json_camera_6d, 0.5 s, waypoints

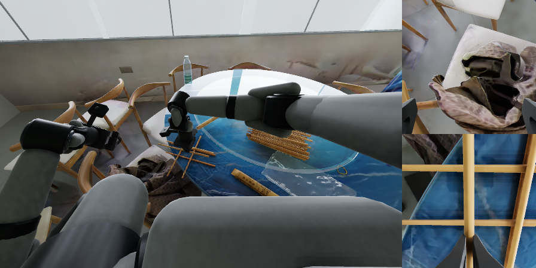R -60 72 605, 0 70 71, 30 -68 67, 5. L -361 12 525, -4 7 100, 96 27 2, 89. Base. Camera 549, 0 -70 -72
{"right": {"position": [-0.060, 0.072, 0.605], "rotation": [-0.953, -0.215, 0.216, 0.304, -0.680, 0.667], "gripper": 0.005}, "left": {"position": [-0.361, 0.012, 0.525], "rotation": [0.271, -0.959, 0.076, 0.962, 0.274, 0.023], "gripper": 0.089}, "base": [0.000, 0.000, 0.000]}

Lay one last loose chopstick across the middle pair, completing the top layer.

{"right": {"position": [-0.064, 0.100, 0.634], "rotation": [-0.950, -0.220, 0.220, 0.311, -0.676, 0.668], "gripper": 0.000}, "left": {"position": [-0.361, 0.012, 0.525], "rotation": [0.272, -0.959, 0.077, 0.961, 0.274, 0.023], "gripper": 0.089}, "base": [0.000, 0.000, 0.001]}
